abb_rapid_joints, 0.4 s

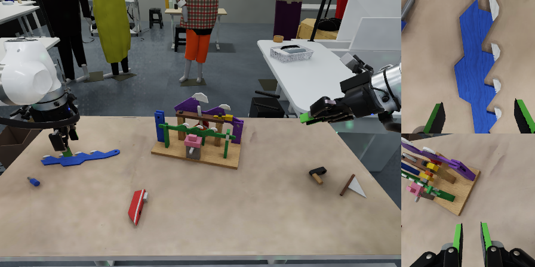R joints 48 -58 -49 -161 -19 152 11, 434 -309 221, 48 53 -70, 26 -85 -46, 25. L joints 45 -2 -45 -135 -4 133 -93, 501 416 56, 0 -1 -100, 99 16 0, 83. Camera -75 5 557, 79 -3 -61, -2 -100 2
T_ROB_R: MoveAbsJ [47.9,-57.6,-48.7,-161.2,-19.0,151.7,11.2], vmax, fine, tool0;
T_ROB_R: g_MoveTo 25.4;
T_ROB_L: MoveAbsJ [45.4,-2.4,-44.6,-134.6,-3.7,132.9,-92.9], vmax, fine, tool0;
T_ROB_L: g_MoveTo 83.3;

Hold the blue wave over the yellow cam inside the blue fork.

T_ROB_R: g_MoveTo 25.2;
T_ROB_L: MoveAbsJ [45.5,-1.5,-44.6,-134.6,-2.8,133.7,-94.2], vmax, fine, tool0;
T_ROB_L: g_MoveTo 83.1;
